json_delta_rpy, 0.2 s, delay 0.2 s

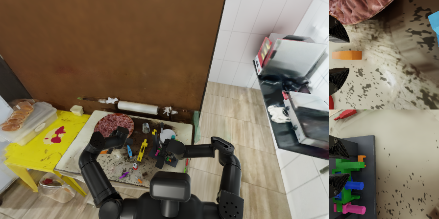R 426 2 109, 24 -7 -97, 39 92 3, 25. L 488 480 51, -5 50 -86, -100 -10 1, 44. Camera -121 26 1207, 68 1 -73, 4 -100 2

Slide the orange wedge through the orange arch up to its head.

{"left": {"position": {"x": -0.3, "y": 1.9, "z": -4.5}}}
